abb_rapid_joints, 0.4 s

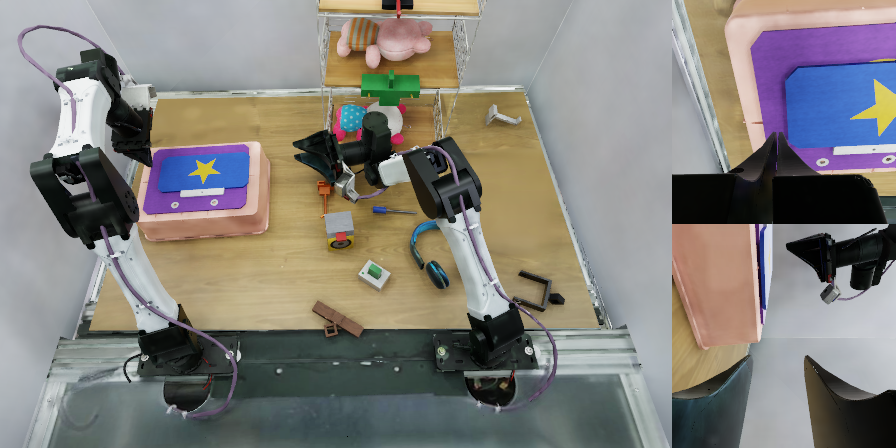R joints 25 145 90 57 -79 -91, 449 79 115, -24 97 1, -3 -2 100, 44. L joints 15 121 116 -71 4 15, 415 422 145, 25 1 -97, 2 -100 0, 0. Camera -167 -19 861, 49 2 -87, -1 -100 -2
T_ROB_R: MoveAbsJ [24.9,145.3,90.0,56.6,-79.1,-90.9], vmax, fine, tool0;
T_ROB_R: g_MoveTo 43.8;
T_ROB_L: MoveAbsJ [15.2,120.9,116.5,-71.1,3.7,14.6], vmax, fine, tool0;
T_ROB_L: g_MoveTo 0.0;

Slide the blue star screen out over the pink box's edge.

T_ROB_R: MoveAbsJ [25.3,147.2,92.0,51.6,-79.7,-93.4], vmax, fine, tool0;
T_ROB_R: g_MoveTo 43.7;
